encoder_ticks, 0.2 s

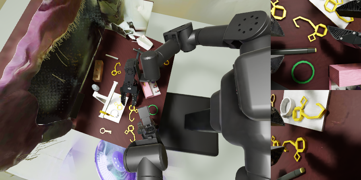R joints -34 -29 46 -112 -168 -52 -71, 403 7 74, -1 58 -81, -100 -3 -2, 40. L joints -109 49 -126 -132 106 43 24, 300 95 87, 12 -30 -95, -89 -46 3, 37. Camera 348 126 859, 4 -25 -97, -99 -17 0
1666,1724,2572,778,140,1453,1240,40,813,2602,618,542,3252,2542,2318,37

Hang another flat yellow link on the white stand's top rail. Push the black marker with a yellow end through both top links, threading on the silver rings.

1634,1784,2528,921,150,1529,1216,41,854,2549,626,538,3337,2527,2453,36
